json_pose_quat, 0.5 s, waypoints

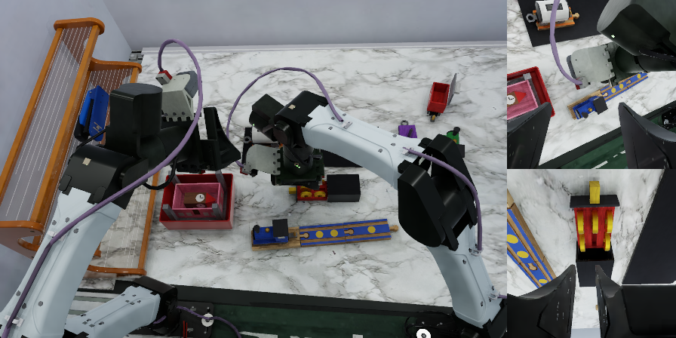R 288 -3 79, 3 2 -100, 100 5 3, 22. L 249 170 260, 65 -46 -61, -26 -88 40, 70. Camera -128 5 865, 49 14 -86, 8 -99 -12
{"right": {"position": [0.288, -0.003, 0.079], "rotation": [0.003, 0.688, 0.725, 0.020], "gripper": 0.022}, "left": {"position": [0.249, 0.170, 0.260], "rotation": [0.241, 0.895, -0.043, 0.372], "gripper": 0.070}}

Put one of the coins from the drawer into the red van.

{"right": {"position": [0.284, -0.010, 0.078], "rotation": [0.009, 0.684, 0.729, 0.000], "gripper": 0.021}, "left": {"position": [0.250, 0.169, 0.261], "rotation": [0.243, 0.895, -0.044, 0.372]}}
